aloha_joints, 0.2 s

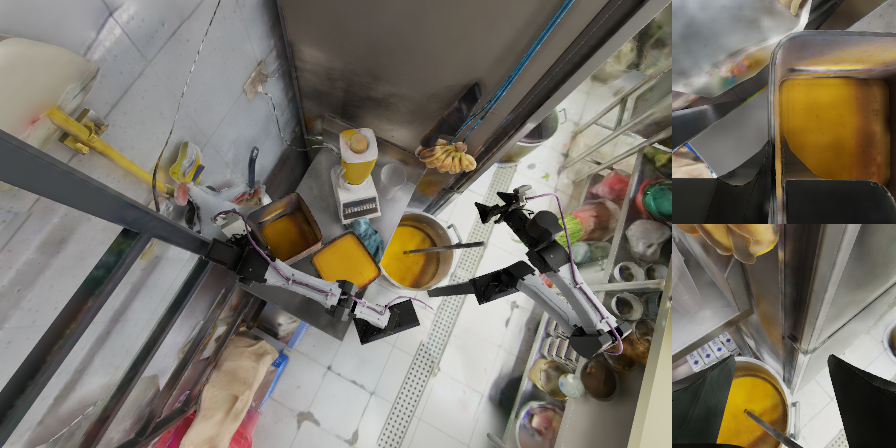R joints 8 34 29 -10 1 0, 273 -194 213, 96 12 -25, 12 -99 0, 83. L joints 52 127 142 -74 33 29, 362 567 242, 69 0 -72, 17 -97 17, 5. Camera 98 386 1156, 25 -7 -96, -30 -95 -1
[0.906, 2.214, 2.471, -1.299, 0.577, 0.506, 0.06, 0.131, 0.585, 0.503, -0.172, 0.010, 0.006, 0.96]

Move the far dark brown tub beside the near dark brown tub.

[1.008, 2.102, 2.436, -1.309, 0.714, 0.571, 0.00, 0.131, 0.585, 0.503, -0.172, 0.010, 0.006, 0.97]
